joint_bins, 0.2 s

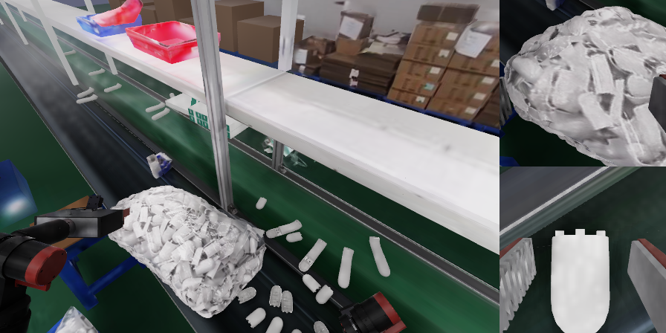R joints 96 -90 -114 -90 -26 101 98, 275 -326 28, 10 -46 -88, -98 -22 0, 49. L joints -90 -87 113 -141 15 93 -16, 512 382 311, 76 0 -65, -1 -100 -1, 70. Torso joints 661. Base. Camera 104 -2 828, 75 1 -66, 0 -100 -1

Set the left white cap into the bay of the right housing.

128 128 128 131 128 126 129 172 128 128 128 128 128 128 128 255 128 128 128 128
